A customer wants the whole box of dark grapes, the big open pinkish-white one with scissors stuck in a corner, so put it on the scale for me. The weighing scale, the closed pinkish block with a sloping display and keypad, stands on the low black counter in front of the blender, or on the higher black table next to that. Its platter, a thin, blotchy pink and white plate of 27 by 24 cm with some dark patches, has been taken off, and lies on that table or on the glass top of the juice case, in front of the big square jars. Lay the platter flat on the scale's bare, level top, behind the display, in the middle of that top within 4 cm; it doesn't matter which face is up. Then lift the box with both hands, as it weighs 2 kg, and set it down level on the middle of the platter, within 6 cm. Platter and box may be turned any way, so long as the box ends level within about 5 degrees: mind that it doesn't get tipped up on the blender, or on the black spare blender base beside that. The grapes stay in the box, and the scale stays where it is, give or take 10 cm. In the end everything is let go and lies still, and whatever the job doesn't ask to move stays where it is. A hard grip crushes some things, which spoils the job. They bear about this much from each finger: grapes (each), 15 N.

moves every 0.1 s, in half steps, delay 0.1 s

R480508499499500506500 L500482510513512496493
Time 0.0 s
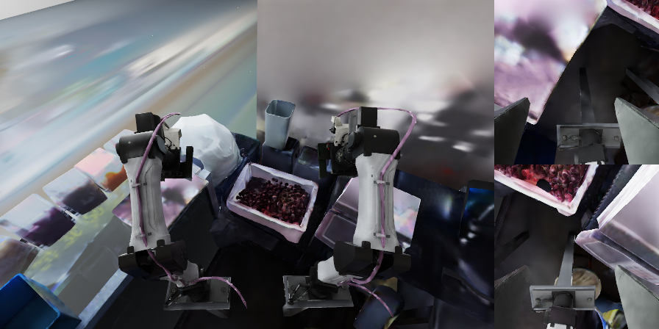C550 R564639351500588548600500500087 L436639353498587549600501501087

R460514495500500512500 L503464521525524494493
R417532490499504528494 L505446529538536492488
R379536486503506541494 L511432530544546491492
R353538479504508551493 L517422529550550490488
R346538476501510555500 L521410530554554491492
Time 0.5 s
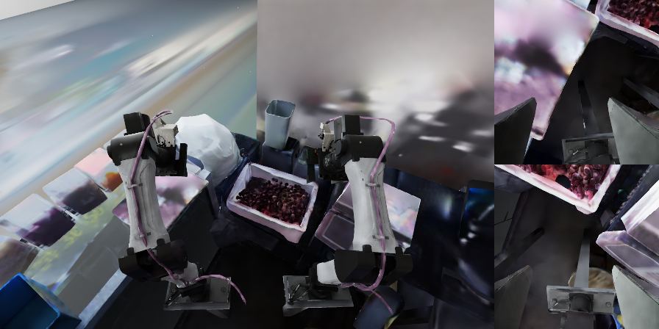C550 R552646351489588546599512501081 L434636357509581558599497490072

R342542473496512558494 L524408528556554491488
R342544473494512560495 L525404531558556492492
R345544472492514561493 L525428522543544495495
R347542468490514561500 L524448516531532499500
R347542466488514559494 L518464511520520499500
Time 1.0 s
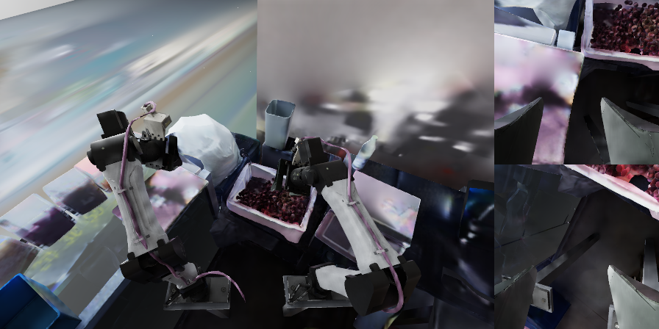C550 R520658349461578549590544501071 L435625362529563572594496466059

R352542465486514559500 L511470508516512501500
R356544466484514558494 L507470507516510503500
R360546466482514556500 L505472507514508502500
R363546469481512554494 L503478505510506502500
R367554473480514549495 L502486502506504501500
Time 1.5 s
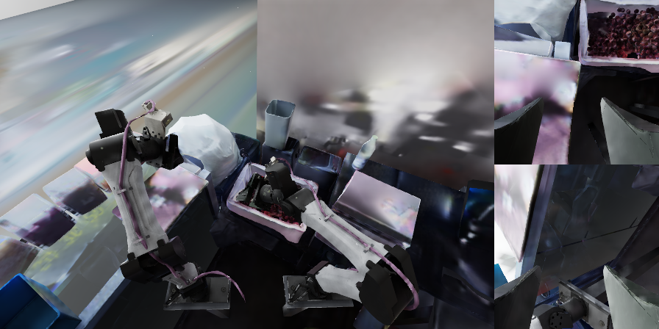C550 R486667345434557549566575501063 L437622363534559574592498460058

R370568478476514547493 L500494502
R371574480476514545500
R375574485479516543494
R378574488479516539500
R391568500481514531500
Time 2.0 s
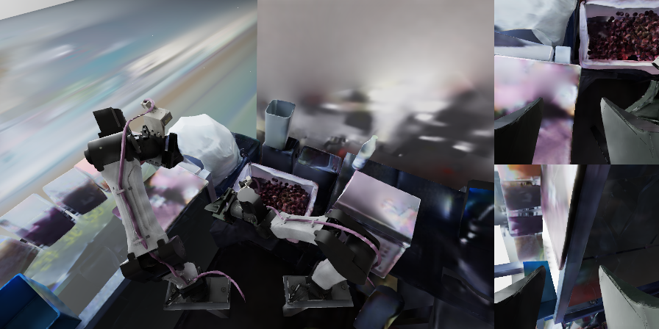C550 R455677340417531547534594497053 L437621363535557574591499458058

R398558513484514526500
R407524537491512519500
R409496548497510516500
R425480550500508512494
R436482542503506509494
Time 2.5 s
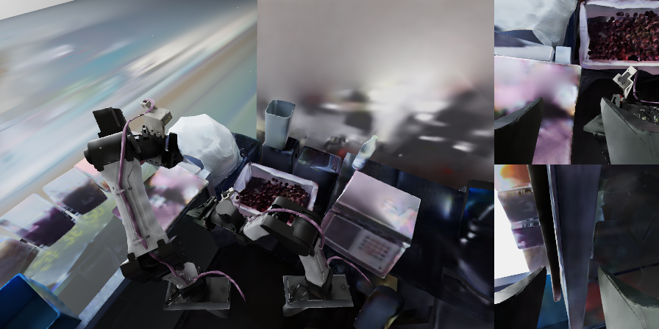C550 R435689344416526548522597488051 L437621363535557574591499458058

R448488532501504506492
R455490527501504504495
R469492517
R480490509
R487490504
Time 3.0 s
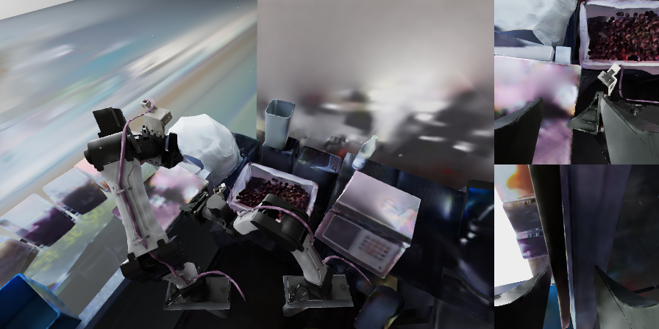C550 R427689349416524550520597487042 L437621363535557574591499458058

R487490504
R487490504
R487490504
R491494503
R495498503
hold
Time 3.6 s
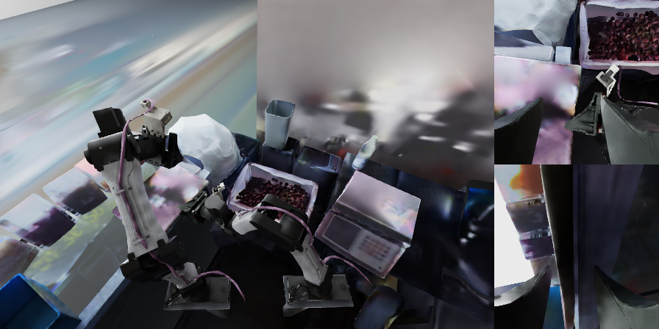C550 R426688349417523550519597488042 L437621363535557574591499458058

hold
hold
hold
hold
R500500500500500500460
R500500500500500500460
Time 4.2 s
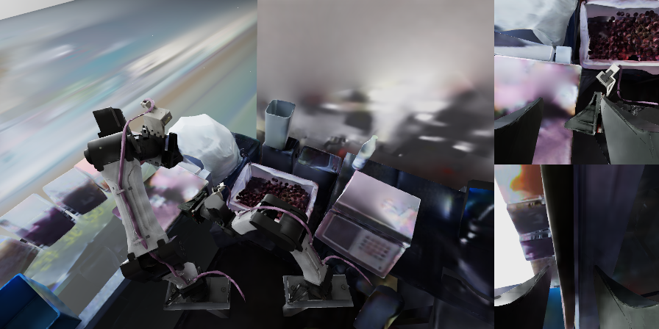C550 R426687350417522551519597488032 L437621363535557574591499458058

R500500500500500500478
R502506498498500498485
R502506498498500498485
R502506498500500498485
R512504492
R522504488
R532504481
R539502476
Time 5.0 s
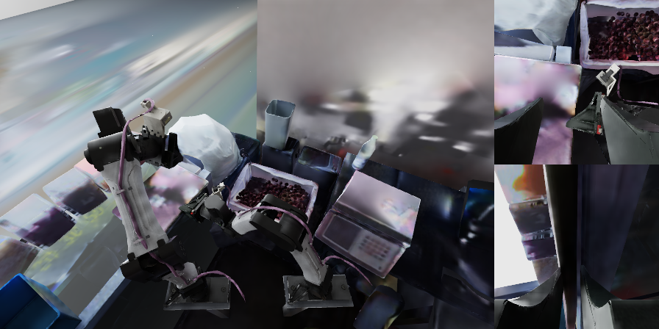C550 R426687349417521551518598488016 L437621363534557574591499458058

R543502475
R543502475
R534502479
R523500486
R516500489498498498517
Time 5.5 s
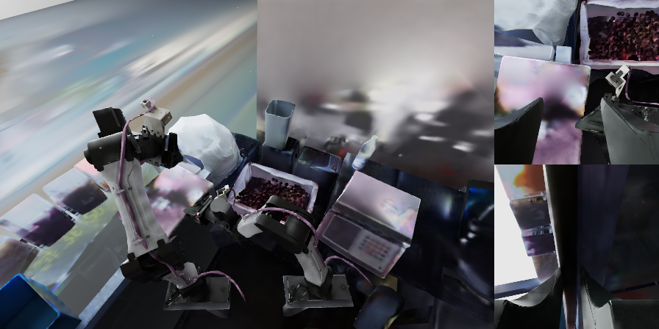C550 R431687347417522551518598488016 L437621363534557574591499458058

R516500490500498498517
R516500490500498498514
R512488492
R509486493
R505486497
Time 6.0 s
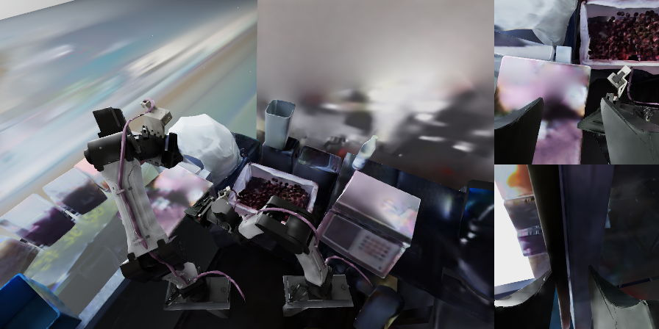C550 R432689346417524551520597487031 L437621363534557574591499458058

R491488505
R480488513
R470490519
R461490524
R468502519
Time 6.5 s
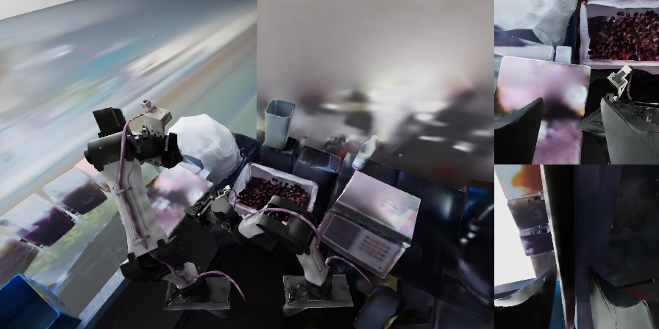C550 R431686346417522551518598488031 L437621363534557574591499458058

R480518513
R486518512
R486518510
R486518510
R487518508
R491516507
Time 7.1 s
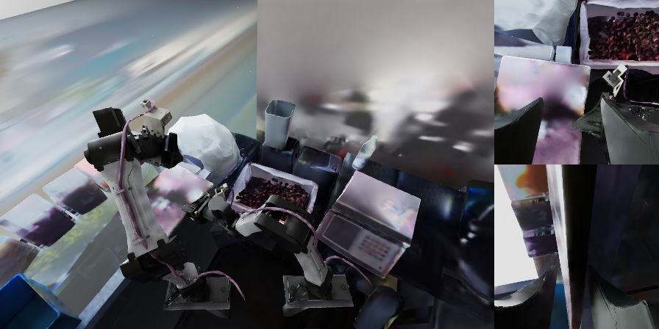C550 R429686348417522551518598488031 L437621363534557574591499458058

R495508503
hold
hold
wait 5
R493500505
R487500508
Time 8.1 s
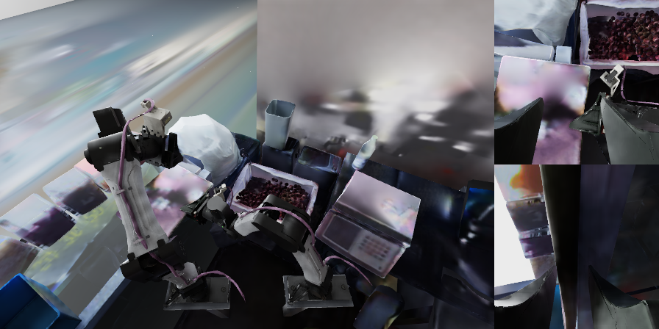C550 R428687348417523551519597488031 L437621363534557574591499458058

R487498508
R491500505
R496500501500500500468
R498500500500500500468
R500504500498500498481
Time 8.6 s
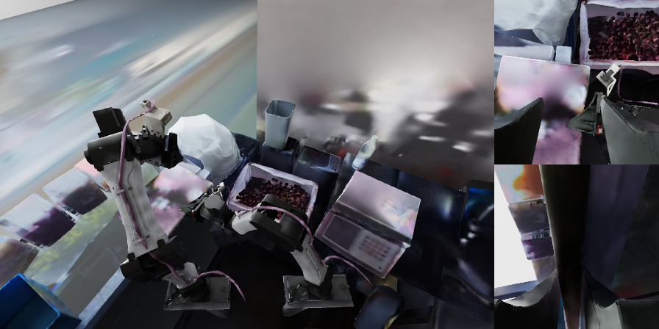C550 R425686350417521551518598488019 L437621363534557574591499458058

R504510501498500498482
R504508499498500498482
R505496497
R505480495
R509446493
R513412492
R519388493
